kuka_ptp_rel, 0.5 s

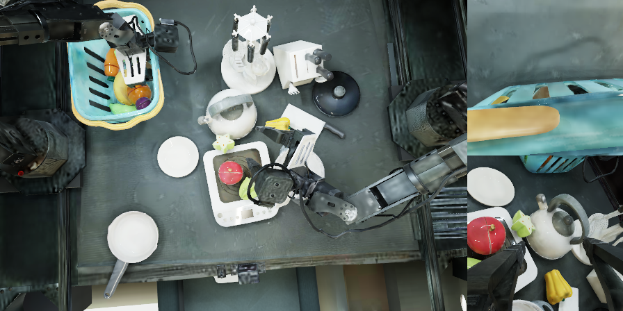R joints 30 9 27 -74 61 83, -45 -31 145, 60 63 -49, 79 -35 51, 63. L joints 37 3 39 -6 39 37, 186 206 26, 2 -16 -99, -100 -7 0, 43. Camera -133 20 733, 12 -1 -99, -8 -100 0

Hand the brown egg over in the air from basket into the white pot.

L: PTP_REL {A1 0.14, A2 0.17, A3 0.21, A4 -0.17, A5 -0.22, A6 0.28}
L: GRIP(34.5)
